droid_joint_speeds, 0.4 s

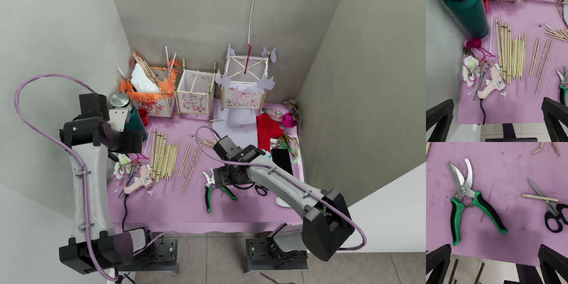R joints 38 80 59 -59 5 29, 221 -75 137, 20 5 -98, 15 -99 -2, 88. L joints 12 74 90 -79 5 12, 272 274 307, 45 0 -89, -2 -100 -1, 90. Camera -117 10 932, 53 -2 -85, -1 -100 1

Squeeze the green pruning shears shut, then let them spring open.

[-0.04, -0.10, -0.02, -0.04, 0.01, 0.00, 0.00, 0.00, 0.00, 0.00, 0.00, 0.00, 0.00, 0.00]
